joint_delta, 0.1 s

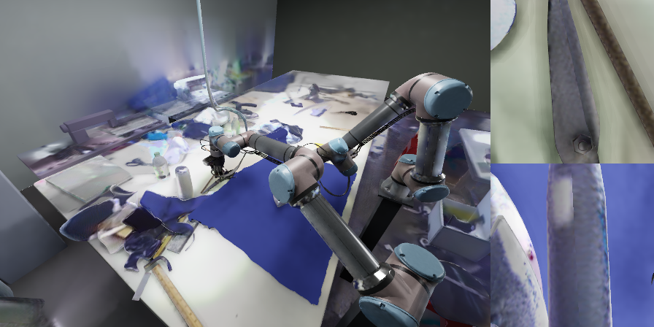R joints 114 -70 125 -189 -99 101, 532 33 125, 69 13 -71, 70 12 71, 53. L joints 72 -25 34 -100 -89 85, 881 168 25, 3 0 -100, 98 -20 3, 42. Camera 250 837 779, 45 -68 -58, -83 -55 0

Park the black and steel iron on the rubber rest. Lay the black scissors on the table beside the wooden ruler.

R497506498495502498458 L500505504491501501497
